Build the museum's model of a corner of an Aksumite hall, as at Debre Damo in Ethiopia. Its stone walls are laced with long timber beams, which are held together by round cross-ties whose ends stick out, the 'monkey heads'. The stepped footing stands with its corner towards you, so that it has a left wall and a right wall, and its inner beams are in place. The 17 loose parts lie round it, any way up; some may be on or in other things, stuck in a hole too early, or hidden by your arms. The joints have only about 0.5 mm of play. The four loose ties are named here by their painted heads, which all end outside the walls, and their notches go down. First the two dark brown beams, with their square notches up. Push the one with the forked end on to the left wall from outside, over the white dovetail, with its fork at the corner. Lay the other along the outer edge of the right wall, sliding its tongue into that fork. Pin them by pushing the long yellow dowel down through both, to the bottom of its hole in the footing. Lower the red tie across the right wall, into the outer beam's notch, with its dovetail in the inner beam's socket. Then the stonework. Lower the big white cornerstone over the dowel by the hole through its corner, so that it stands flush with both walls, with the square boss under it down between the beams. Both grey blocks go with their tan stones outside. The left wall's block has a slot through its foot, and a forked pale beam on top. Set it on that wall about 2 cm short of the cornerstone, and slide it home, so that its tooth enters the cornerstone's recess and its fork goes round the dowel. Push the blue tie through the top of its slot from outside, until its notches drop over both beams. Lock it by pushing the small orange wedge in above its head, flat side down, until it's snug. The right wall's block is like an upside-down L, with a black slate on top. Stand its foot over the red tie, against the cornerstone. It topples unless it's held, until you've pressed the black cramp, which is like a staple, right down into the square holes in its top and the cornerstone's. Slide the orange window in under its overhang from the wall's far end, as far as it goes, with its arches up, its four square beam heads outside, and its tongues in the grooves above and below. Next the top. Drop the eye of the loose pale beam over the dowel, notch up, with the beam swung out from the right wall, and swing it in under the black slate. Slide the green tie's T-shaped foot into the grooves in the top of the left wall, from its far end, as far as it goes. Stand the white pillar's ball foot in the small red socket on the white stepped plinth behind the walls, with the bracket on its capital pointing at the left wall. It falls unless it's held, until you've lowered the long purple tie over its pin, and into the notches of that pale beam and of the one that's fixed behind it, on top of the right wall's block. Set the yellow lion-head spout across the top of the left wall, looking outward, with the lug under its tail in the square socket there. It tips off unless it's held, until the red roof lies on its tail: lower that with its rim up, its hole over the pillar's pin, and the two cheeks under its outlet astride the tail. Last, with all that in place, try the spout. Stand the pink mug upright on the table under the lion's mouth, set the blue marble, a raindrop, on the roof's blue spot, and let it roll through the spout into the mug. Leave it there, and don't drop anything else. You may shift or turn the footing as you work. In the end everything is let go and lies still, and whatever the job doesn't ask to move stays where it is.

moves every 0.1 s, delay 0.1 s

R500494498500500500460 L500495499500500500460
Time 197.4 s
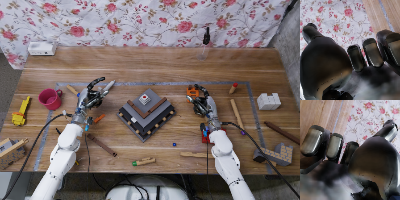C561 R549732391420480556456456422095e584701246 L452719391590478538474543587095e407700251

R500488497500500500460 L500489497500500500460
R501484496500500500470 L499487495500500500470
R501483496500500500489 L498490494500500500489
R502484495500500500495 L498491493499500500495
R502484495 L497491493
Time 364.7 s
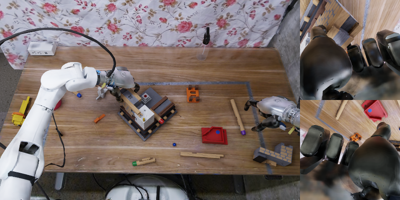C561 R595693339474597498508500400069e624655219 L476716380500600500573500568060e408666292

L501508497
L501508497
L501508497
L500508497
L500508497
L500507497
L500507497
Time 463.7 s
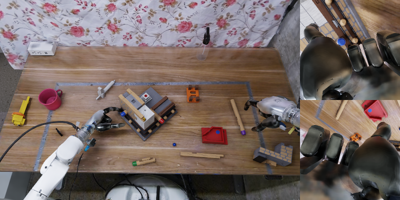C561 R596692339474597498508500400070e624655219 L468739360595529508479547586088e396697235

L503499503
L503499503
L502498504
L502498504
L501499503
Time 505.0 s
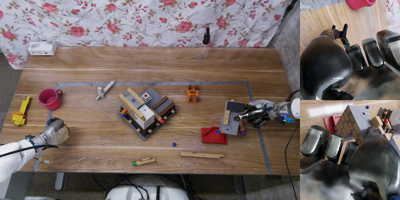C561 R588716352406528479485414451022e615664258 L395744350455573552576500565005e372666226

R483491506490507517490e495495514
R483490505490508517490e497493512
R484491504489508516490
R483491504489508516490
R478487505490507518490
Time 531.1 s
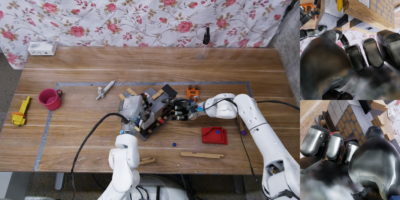C561 R516724374405502530498400500030e598670277 L500710364549576543452482586000e439710238

R504497501
R508497500
R513498498
R514497498
R511497499
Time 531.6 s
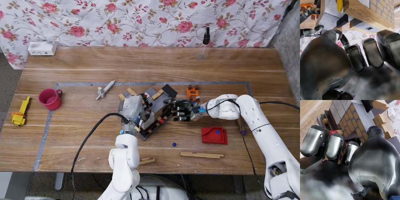C561 R520724372405502530498400500030e599670276 L500710364549576543452482586000e439710238

R509497499
R508497499e507492499
R508497499e508491499
R508497500
R507496500
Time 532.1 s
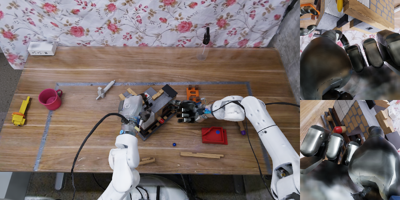C561 R524725371405502530498400501030e602668274 L500710364549576543452482586000e439710238

R506496500
R503496501
R501497501
R500497501
R500496502
R500496502
R500496502
R500497502
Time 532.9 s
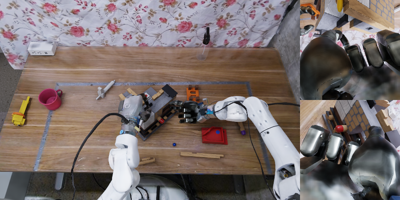C561 R525724371405502530498400500030e603667274 L500710364549576543452482586000e439710238

R500498501
hold
hold
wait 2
R509501502501500499494 L487495495499502501500
R517502504501501498494 L473489491498503502500
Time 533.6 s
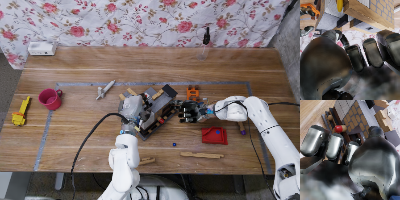C561 R526724371404502530498400499030e604667273 L499709363549576542453483587000e437710238

R522503505502501497500 L463485490499503503500
R515503503 L476494491
R509503504504501496500 L475500490498502503500
R506504507507501493500 L471502487497504503500
R506505507509501491500 L461498487498505504500
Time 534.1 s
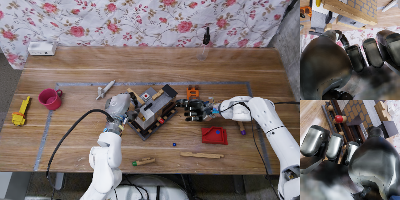C561 R533725374405506532491401493027e606666272 L486703361549579538458483589000e425709237

R504503504506501494500 L472501490498503504500
R504503503506500494500 L471502490498503504500
R505504505507500492500 L469502488497505504500
R505505507509500491500 L459500488497504505500
R502503504506500494500 L472502490497502504500
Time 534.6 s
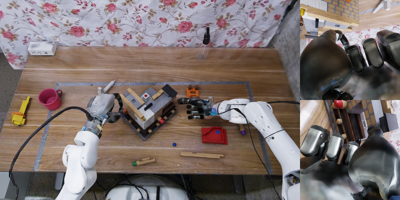C561 R535726377407515534477405480027e607666269 L470701357547582532466484593000e411705233

R503504503505499494500 L473502490497503504500
R505504505507499492500 L470501488497505504500
R506504507509498491500 L459499489498504505500
R502504503506498494500 L472503490498503504500
R502505503505498494500 L472504490497503504500
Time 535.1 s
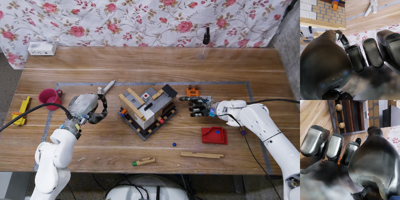C561 R538727380409522534467411469027e608666268 L456698354544585527472484595000e400700229

R503505505507498492500 L469503487496505504500
R505505506508497491500 L459501489496504505500
R502504503505498494500 L471504491497502504500
R502504503505497494500 L472503491497503504500
R504503506507496492500 L470502488496505503500
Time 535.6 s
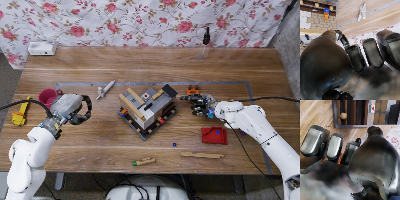C561 R539728383411530533457420458027e609666267 L444697350542589519481488597000e392694225

R505504506508496491500 L459501489497504505500
R502503503505497494500 L472503492498503504500e486486491
R501503503504497494500 L473503491497503503500e486485493
R503503506506496492500 L469502488496505504500
R503503507507494491500 L460501489496505505500
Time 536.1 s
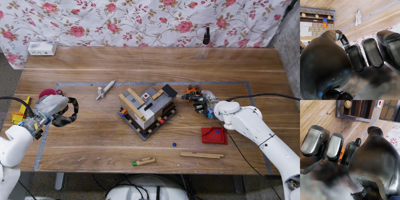C561 R542729386414539532450432447027e609666268 L428695347538591514489490599000e386688222

R501503503504496494500 L473502492497503504500
R502503503504496494500 L473502492497503504500
R503504506505495491500 L470501489496506504500
R504504507506494490500 L461499489496505505500
R502503504504496494500 L473500493497503504500
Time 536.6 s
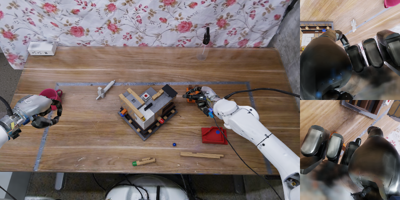C561 R543730389417548528446445436027e608665269 L413693343533594506498494600000e381681223

R504504504503496493500 L474499493496505504500
R506505506504494490500 L470498490495509506500
R505503508505494490500 L464494493496508507500
R505505508506492489500 L478493498498504504500
R506506509506490486500 L492496501
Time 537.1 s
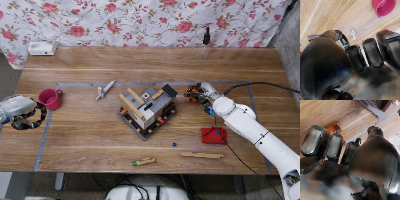C561 R545731392423559524446459426027e607663271 L400693339526596497509501600000e376674226

R508506510505489484500
R507505511505489484500 Le497493496
R507505511505489484500 Le496493496
R507506510504489483500 L499503498
R507506510503489483500 L500505498
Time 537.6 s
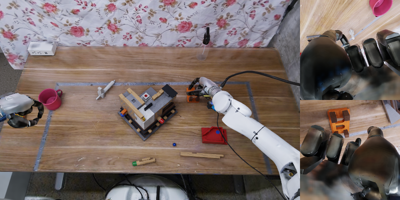C561 R549734397439577516454481413027e605660276 L400691340526597498509500600000e374671227

R506505511502489483500 L501503499
R507505511502490483500 L501502499
R507504511502490483500
R507505510501490483500
R508505510500490482500
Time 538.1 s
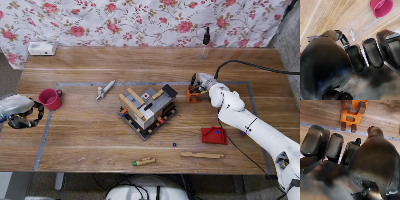C561 R552736402462592508467495406027e600656283 L400692340526597497509501600000e374671226

R508504511499490482500
R508504511499490482500
R508504511500491481500
R508505510499492481500
R507505510499492481500
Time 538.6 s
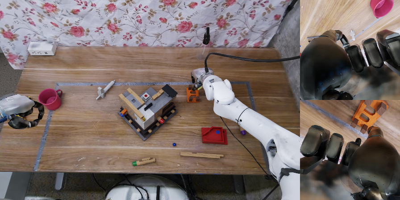C561 R555738406492600502483501401027e592651291 L400692340526597497509501600000e374671226

R508504511499492481500
R509505511498493481500
R508505511498493481500
R508508509499496487500 Le498496497
R508510506500498493500 Le498496497
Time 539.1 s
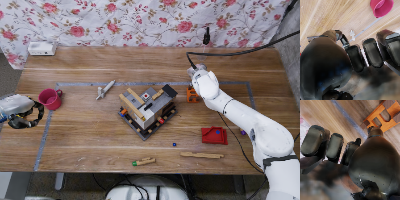C561 R558740411521598500496500400027e581649297 L401692340526597498509500600000e374671226

R509511504500500496500
R506510503
R503508503500500498500
R504508503
R504508503500499498500
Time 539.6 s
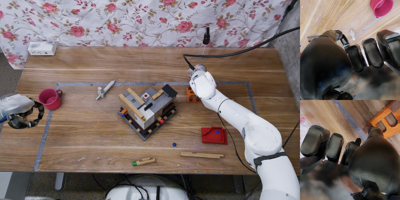C561 R560744413525597499496500400027e576651298 L400692340526597497509501600000e374670226

R505508503
R504505502
R502503501
hold
hold
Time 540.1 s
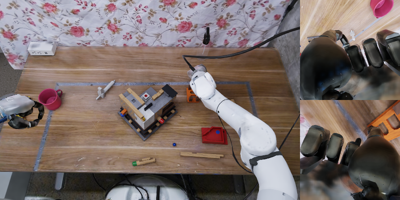C561 R561746413526597499497500400027e574653299 L400692340526597497509501600000e374670226

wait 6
R500505499
R500510499
R501512498
R501508498499499500500
R501506499
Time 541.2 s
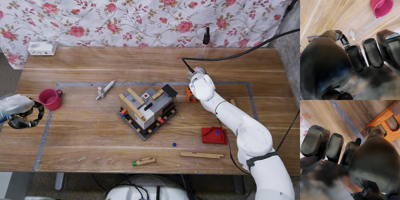C561 R562750413526596499498500400027e573655299 L400692340526597497509500600000e374670226

R501506500
R501508499
R502508499
R502507499
R501504500
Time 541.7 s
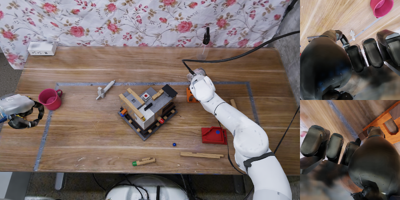C561 R562753413526596499498500400027e571656298 L400692340526597497509500600000e374670226

R500502500
hold
hold
hold
R500500500500500501474
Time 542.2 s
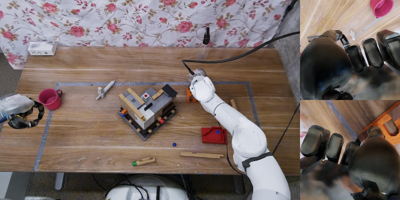C561 R562754413526596499498500400027e570657298 L400692340526597497509500600000e374670226

R500500500500500501474
R501500500500500500492
R500500500500500500492
R500500500500500500492
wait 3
R500490500
R500480500
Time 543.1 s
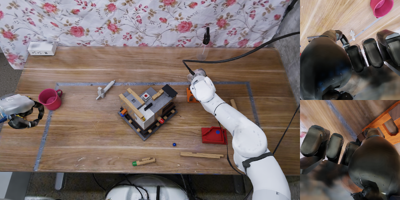C561 R562753412526597499498499400012e572656298 L400692340526597497509500600000e374670226

R500472501
R499471502
R498482501
R499492502
hold
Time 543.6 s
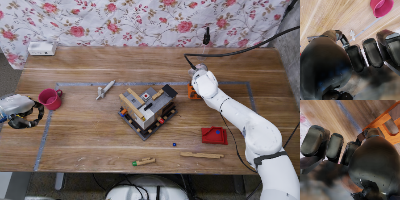C561 R562744413526597499498500400012e579650298 L400692340526597497509500600000e374670226

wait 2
R499493497503503505492
R497486494505505510492
R496487493506506515492
R494491494507506517492
R495497493507507517492
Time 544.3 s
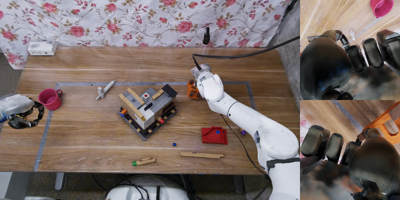C561 R561739411509599507489508401012e588650294 L400692340526597497509500600000e374670226

R495499491507507516492
R494499492507507516492
R494499492506507517492
R496499492506507517492
R497499492507508517492
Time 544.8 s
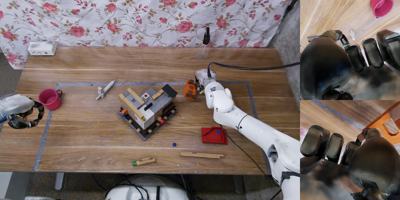C561 R559738408482596520474515405012e598656285 L400692340526597497509500600000e374670226

R497500492507508516492
R496500492507507516492
R496499492507507517492
R496500492507507517492
R496500492506507516492
